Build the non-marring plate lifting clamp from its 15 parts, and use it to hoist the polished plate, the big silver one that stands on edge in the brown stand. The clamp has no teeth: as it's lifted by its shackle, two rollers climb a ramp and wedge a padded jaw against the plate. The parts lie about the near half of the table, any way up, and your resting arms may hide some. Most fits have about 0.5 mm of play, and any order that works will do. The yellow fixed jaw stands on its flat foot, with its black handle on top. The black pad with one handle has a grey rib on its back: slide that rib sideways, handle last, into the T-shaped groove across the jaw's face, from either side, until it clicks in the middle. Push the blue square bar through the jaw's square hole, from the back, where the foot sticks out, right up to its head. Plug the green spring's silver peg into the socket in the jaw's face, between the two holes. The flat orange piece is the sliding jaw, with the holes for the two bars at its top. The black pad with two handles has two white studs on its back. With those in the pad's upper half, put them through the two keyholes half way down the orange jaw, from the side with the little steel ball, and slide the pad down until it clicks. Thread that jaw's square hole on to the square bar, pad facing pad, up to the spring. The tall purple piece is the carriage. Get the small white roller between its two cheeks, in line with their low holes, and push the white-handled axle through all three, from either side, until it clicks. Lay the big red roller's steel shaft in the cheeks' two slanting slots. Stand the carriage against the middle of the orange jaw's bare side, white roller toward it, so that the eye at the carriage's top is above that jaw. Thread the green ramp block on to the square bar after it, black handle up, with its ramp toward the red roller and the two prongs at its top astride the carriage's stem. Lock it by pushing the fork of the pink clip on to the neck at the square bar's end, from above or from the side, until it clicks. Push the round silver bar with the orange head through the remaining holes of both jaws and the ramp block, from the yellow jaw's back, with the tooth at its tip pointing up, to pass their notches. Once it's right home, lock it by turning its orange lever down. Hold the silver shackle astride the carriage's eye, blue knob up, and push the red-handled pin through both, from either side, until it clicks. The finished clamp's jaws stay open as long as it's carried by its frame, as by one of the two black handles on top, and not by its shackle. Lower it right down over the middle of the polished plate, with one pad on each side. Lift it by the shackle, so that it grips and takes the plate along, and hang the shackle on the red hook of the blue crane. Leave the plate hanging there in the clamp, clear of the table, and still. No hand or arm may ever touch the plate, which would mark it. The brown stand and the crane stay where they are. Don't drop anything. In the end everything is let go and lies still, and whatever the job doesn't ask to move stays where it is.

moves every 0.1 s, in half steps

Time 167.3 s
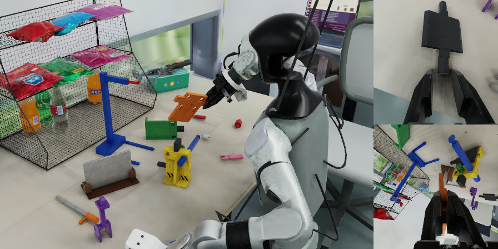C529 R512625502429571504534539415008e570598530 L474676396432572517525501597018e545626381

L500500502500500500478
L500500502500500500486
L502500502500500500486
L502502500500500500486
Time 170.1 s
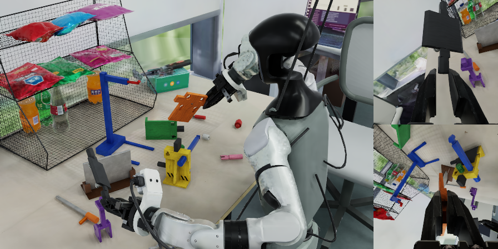C529 R512625502429571504534539415008e570598530 L462633410416508554548557566014e543629382

L508468568488530537490
L512472570488530537490
L516476571488530537490
L520478572488530537490
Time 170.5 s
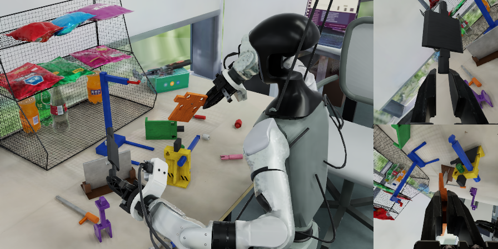C529 R512625502429571504534539415008e570598530 L463629422427495568545572553014e538633384

L524482570489530535490
L528484571487530534490
L532486569487530534490
L534486568487530534490
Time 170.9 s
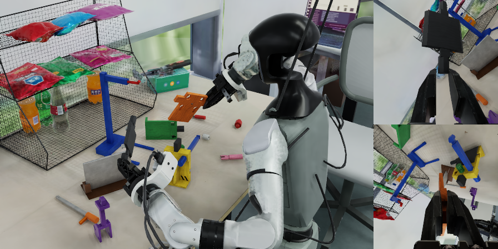C529 R512625502429571504534539415008e570598530 L467627434442487581537584540014e533636386

L536488568487530534490
L539490566485530534490e471516520
L541490567485532534490
L545492565485532534490
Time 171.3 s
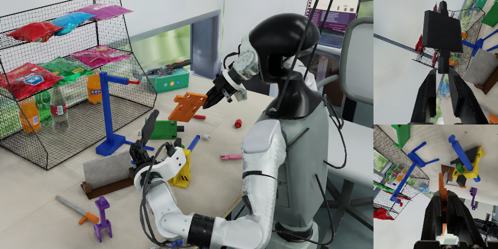C529 R512625502429571504534539415008e570598530 L473625445461484591524593527014e528639390

L547496564483532534490
L547494564483530534490
L547494564483530534490
L547494562483530534490
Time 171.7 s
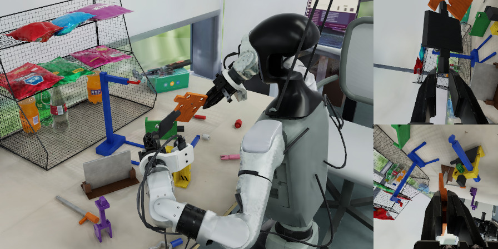C529 R512625502429571504534539415008e570598530 L480624456480488597508599513014e523639393

L546494559483530532490
L546496559483530532490
L544498559481530532490
L543502561479530533490
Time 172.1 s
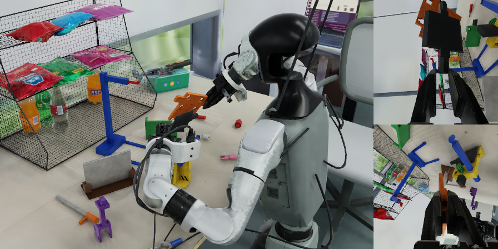C529 R512625502429571504534539415008e570598530 L488624466499497600488599503014e516638396

L540502560481528532490
L534504556484524528490
L526504544487518520490
L516500539490512513490
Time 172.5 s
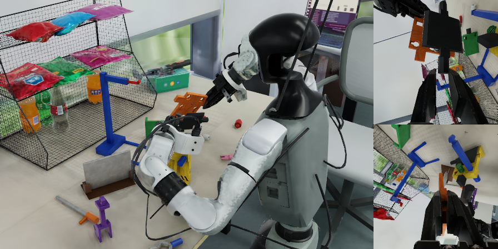C529 R512625502429571504534539415008e570598530 L493624475512508599473596496014e509636401

L507496533493508509490
L502492529495506505490
L500494524497504504490
L499492520497504504490
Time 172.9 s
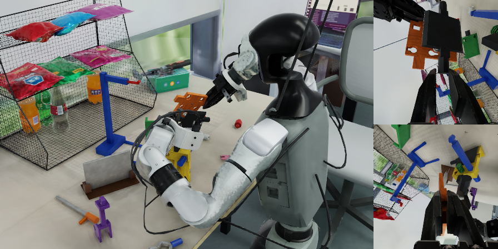C529 R512625502429571504534539415008e570598530 L493624480515512598468595493014e506635405

L499490520
L501490518500504502490
L499490518500504502490
L500490516
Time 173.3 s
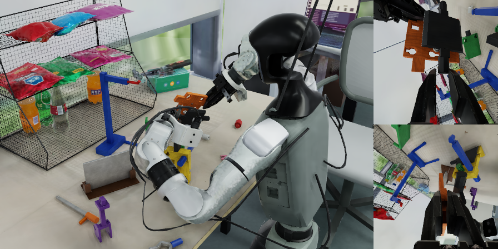C529 R512625502429571504534539415008e570598530 L493624483516514598466594493014e504634407

L501492510
L503492505
L502490502
L502490502
L502488502
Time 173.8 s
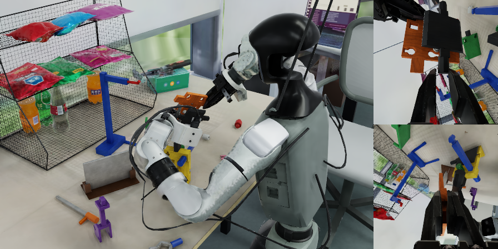C529 R512625502429571504534539415008e570598530 L493624484516514598466594492014e503634408

L502490502
L502492502
L502496502
L500498500
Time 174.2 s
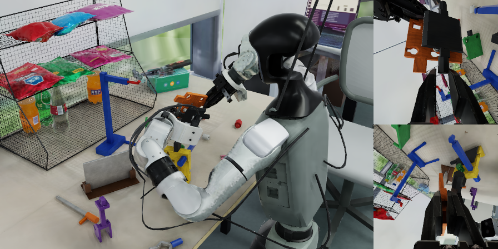C529 R512625502429571504534539415008e570598530 L493623484517513598466594493014e503634408

hold
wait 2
L498496502498500502490
L493494505495502503490
L491496507
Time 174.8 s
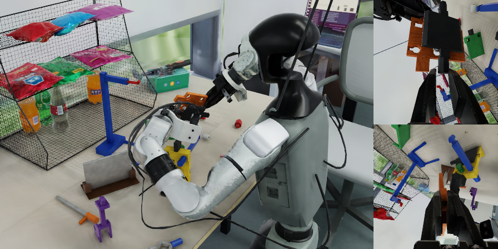C529 R512625502429571504534539415008e570598530 L493622484517513598465594493014e502633409

L493500507
L495504503
hold
hold
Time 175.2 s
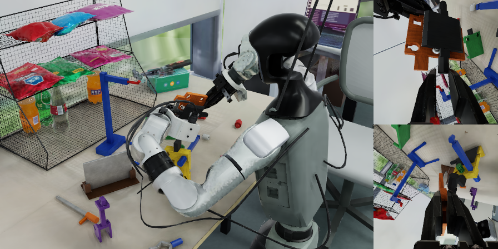C529 R512625502429571504534539415008e570598530 L492622485518515597465593492014e501632410

hold
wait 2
L498500502498498500490
L495500503
L495498505
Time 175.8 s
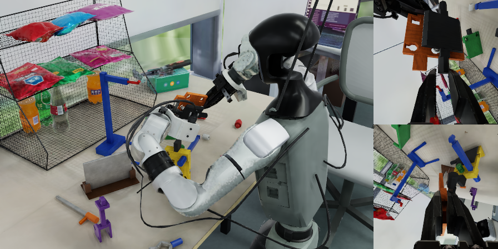C529 R512625502429571504534539415008e570598530 L492622486517516597465593491014e501632410

L497496506
L495498505
L497496508
L497496508
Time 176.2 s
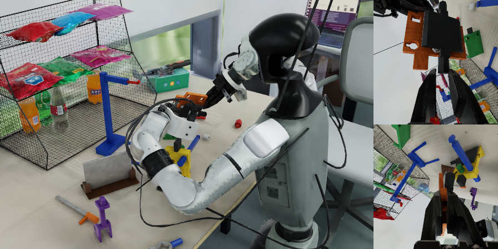C529 R512625502429571504534539415008e570598530 L491621486517516597465593491014e500631411

L495496507
L495498507
L497498510
L495498509
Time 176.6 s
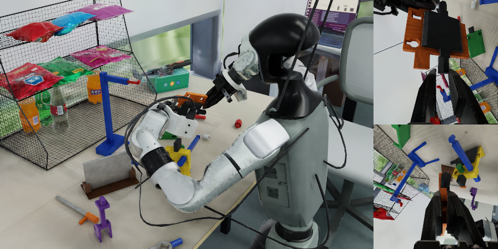C529 R512625502429571504534539415008e570598530 L491620488517516597465593491014e500631412

L495498509
L495498507
L495498505
L495500503
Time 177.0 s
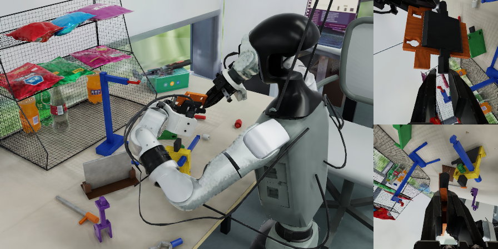C529 R512625502429570505534540415008e571598530 L490620489518516597465593491014e499630413

L496500501
hold
L496500501
hold
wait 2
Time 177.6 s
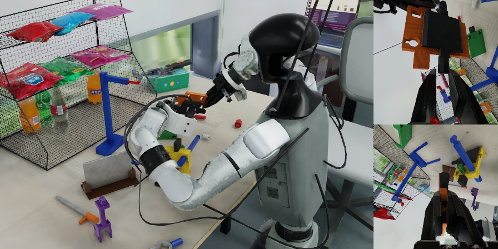C529 R512625503429570505533540415008e570598530 L490620489518516597465593491014e499630413

hold
L498498502496496497490
L497496504491494493490
L497498504491496493490
L498502502495498495490
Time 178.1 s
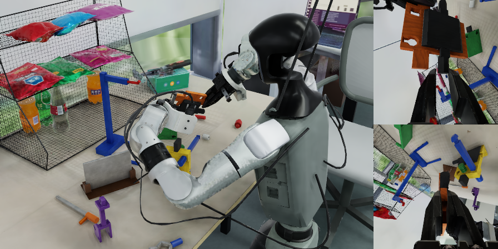C529 R512625503429570505533540414008e570598530 L490620489515520597467593486014e499629414

L498506502
L496508501
L494510501
L494512501
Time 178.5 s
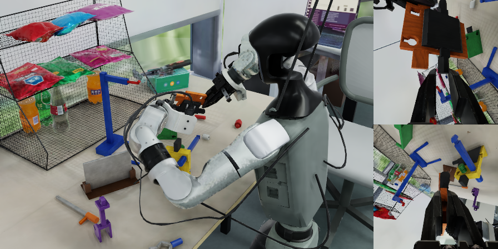C529 R512625503429570505533540414008e570598530 L490620490516519597468594487014e499630414

L492514499
L492514499500500500490
L492516499502500502490
L490518497
